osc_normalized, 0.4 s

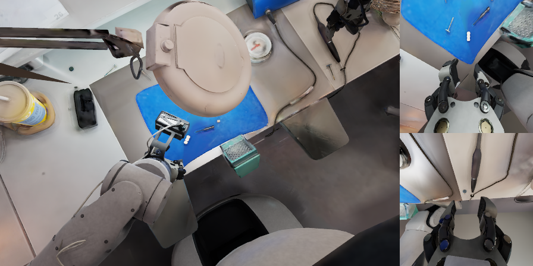R 411 -503 103, -17 1 -99, -9 -100 0, 52. L 332 43 91, 20 -27 -94, -80 -60 0, 34. Camera 241 13 829, 15 -9 -98, -49 -87 0

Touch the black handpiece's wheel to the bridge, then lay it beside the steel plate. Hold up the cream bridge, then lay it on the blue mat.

[0.000, -0.001, 0.003, 0.000, 0.000, 0.000, 0.13, -0.002, 0.002, -0.004, 0.001, 0.004, 0.001, 0.43]
